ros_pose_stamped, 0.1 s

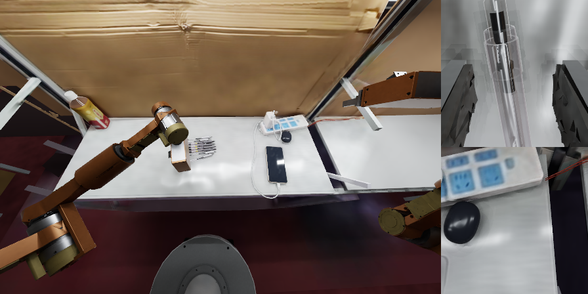R 642 -455 292, 58 1 -81, 2 -100 0, 84. L 573 77 28, -1 0 -100, 97 23 -1, 22. Base. Camera 346 -65 558, 48 0 -88, 3 -100 1
right_pose: {position: {x: 0.6416, y: -0.4546, z: 0.2920}, orientation: {x: -0.952, y: -0.007, z: -0.304, w: 0.003}}
right_gripper: {position: 0.0837}
left_pose: {position: {x: 0.5725, y: 0.0766, z: 0.0282}, orientation: {x: -0.618, y: -0.786, z: 0.003, w: 0.001}}
left_gripper: {position: 0.0220}
base: {forward: 0.0000, left: 0.0000, turn_left: 0.000}

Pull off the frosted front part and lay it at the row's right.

right_pose: {position: {x: 0.6416, y: -0.4548, z: 0.2920}, orientation: {x: -0.952, y: -0.007, z: -0.305, w: 0.003}}
left_pose: {position: {x: 0.5703, y: 0.0756, z: 0.0242}, orientation: {x: -0.619, y: -0.786, z: 0.003, w: 0.001}}
left_gripper: {position: 0.0217}
